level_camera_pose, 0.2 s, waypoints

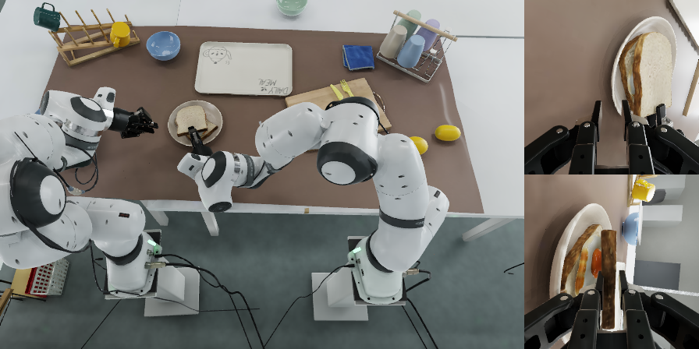R -233 1062 671, -36 24 90, -8 -97 23, 18. L -366 1045 674, 60 76 26, 69 -65 30, 24. Camera 1125, 1 90 43, 100 -1 0
R442766418464524590492403523018 L408761418560576526569435530024

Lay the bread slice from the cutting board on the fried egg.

R443765415464527590490404525024 L410762420560576526569434530024
